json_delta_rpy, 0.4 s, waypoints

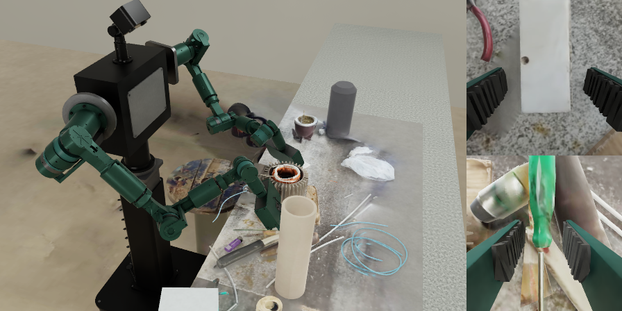R 584 -112 51, 50 11 -86, 22 -97 1, 37. L 517 270 24, 22 42 -88, 89 -46 0, 76. Camera 787 -1179 1086, -28 77 -56, 94 34 0

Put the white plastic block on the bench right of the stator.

{"right": {"position": {"x": -0.3, "y": 0.8, "z": -0.3}, "grip": 0.45}, "left": {"position": {"x": -0.4, "y": 0.4, "z": -5.3}, "rotation": {"roll": 0.1, "pitch": -0.1, "yaw": 0.1}, "grip": 0.93}}
